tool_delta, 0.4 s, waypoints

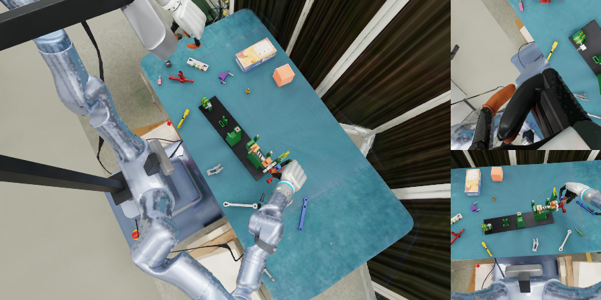R 196 839 132, -52 62 58, 80 12 59, 13, tips -34 96 109, -57 109 137, -43 77 79, -57 76 66, -73 78 56. L -144 649 529, -45 86 -25, 89 43 -15, 30, tips 13 93 120, 35 125 142, 30 83 80, 44 81 69, 59 84 56. Camera 1051, 0 97 24, 100 0 0

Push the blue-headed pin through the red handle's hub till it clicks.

R497500503500500500487t500500500 L500500500500500500503t500501499
